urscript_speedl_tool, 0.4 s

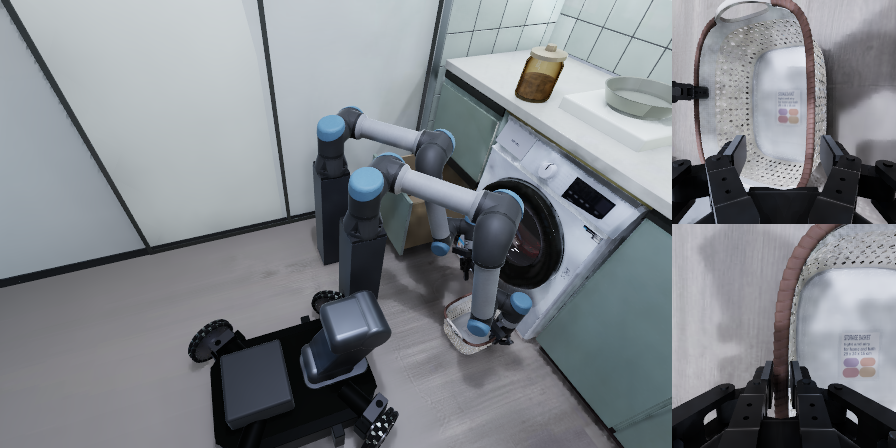R 679 1380 698, -3 100 0, -41 -1 91, 13. L 626 1287 943, 4 84 -54, -37 52 77, 58. Camera 1438, 0 70 71, 100 0 0

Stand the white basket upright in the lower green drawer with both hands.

speedl(in_tool([0.000, 0.000, 0.000, 0.00, 0.00, 0.00]), a=5) # right
rq_move(254) # right
speedl(in_tool([0.007, 0.014, 0.123, 0.00, 0.04, -0.01]), a=5) # left
rq_move(139) # left
